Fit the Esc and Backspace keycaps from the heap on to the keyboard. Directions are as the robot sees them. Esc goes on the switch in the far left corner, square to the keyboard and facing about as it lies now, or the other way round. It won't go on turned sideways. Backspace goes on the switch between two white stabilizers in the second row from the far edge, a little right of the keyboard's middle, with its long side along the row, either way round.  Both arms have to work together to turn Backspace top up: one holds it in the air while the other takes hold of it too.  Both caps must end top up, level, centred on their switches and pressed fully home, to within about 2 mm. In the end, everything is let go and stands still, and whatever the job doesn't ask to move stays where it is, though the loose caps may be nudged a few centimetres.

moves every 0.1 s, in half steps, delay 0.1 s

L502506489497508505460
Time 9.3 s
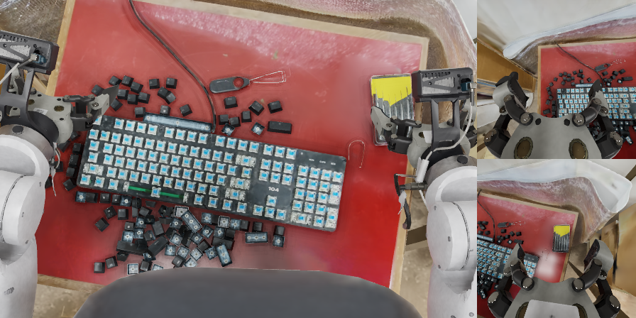C578 R565706314492559581600502508121e571701191 L443700321515557581598503480121e427697198

L507514481491516509460
L505520469488524514460
L508522462484530517460
L506526459485532519460
L506524463485532519460
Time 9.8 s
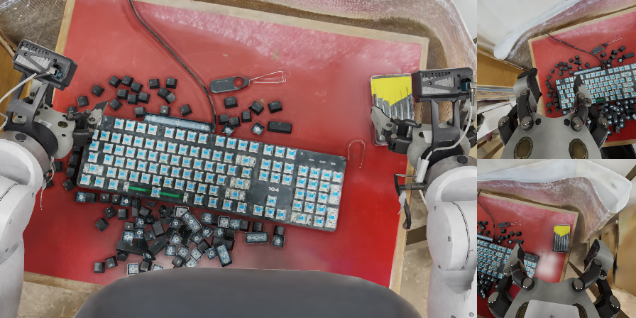C578 R565706314492559581600502508121e571701191 L446705314523566571591510461056e420695198

L506526461485530519470
L508524462485532519484e433476513
L510526460483532519495e426468518
L506528461483532521500
L510526460485534519500
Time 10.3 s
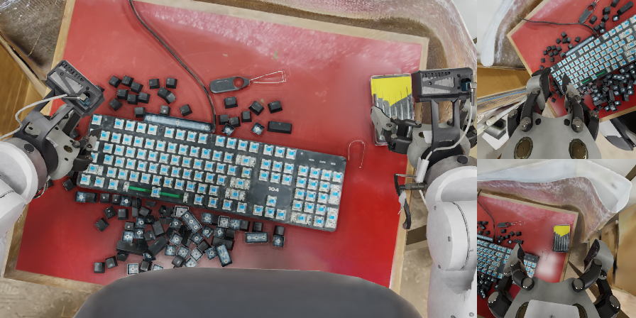C578 R565706314492559581600502508121e571701191 L448711303529580553574516435019e406690201

L510526460485532519500e436460529
L510526460485532519500e428452534
L507528458483534521500
L508528460483534519500
L510528462485532519500e460460543
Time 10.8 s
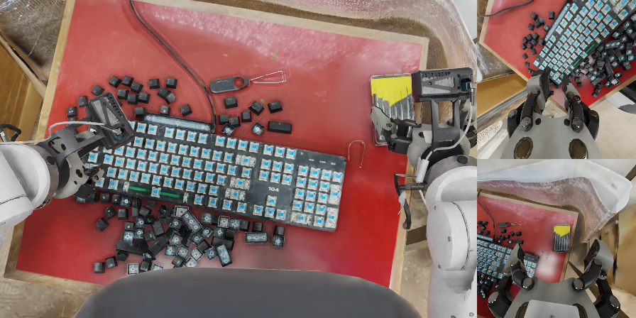C578 R565706314492559581600502508121e571701191 L450718293528591532549515414019e394682209

L508530460485532519500e459456545
L504532459483534521500
L508532460483532519500
L510534462484532517500
L504540465487530518500e484462551
